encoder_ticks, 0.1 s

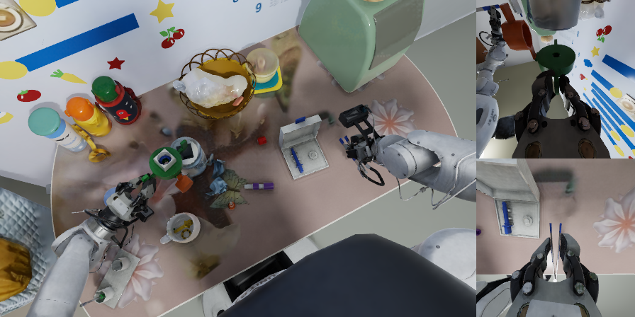R joints -8 24 -22 -130 -4 25 29, 247 -439 93, 42 -4 -91, -14 -99 -1, 18. L joints 31 -46 1 -67 -129 35 -54, 453 98 186, 24 -97 7, 97 24 0, 8. Camera 213 -20 914, 22 -14 -97, -54 -84 0
1956,2324,1794,568,2000,2330,2378,18,2396,1524,2056,1286,577,2448,1429,8

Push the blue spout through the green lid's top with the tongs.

1961,2278,1778,515,2012,2429,2374,17,2396,1524,2056,1286,577,2448,1429,0
